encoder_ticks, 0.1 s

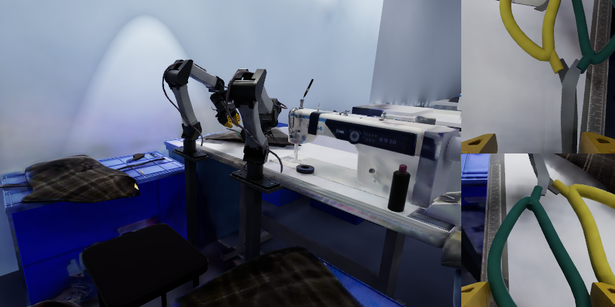R joints 27 58 22 -7 -43 -38, 177 -11 115, 17 85 -50, 99 -14 9, 59. L joints 8 71 49 -65 44 84, 210 145 139, 14 -68 -72, -98 -22 2, 49. Camera -728 -972 410, 61 74 -28, 77 -63 1
2351,2708,2293,1973,1562,1610,59,2139,2857,2603,1311,2550,3008,49

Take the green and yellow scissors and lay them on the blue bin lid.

2417,2793,2292,2079,1626,1730,36,2139,2852,2603,1310,2561,3005,48
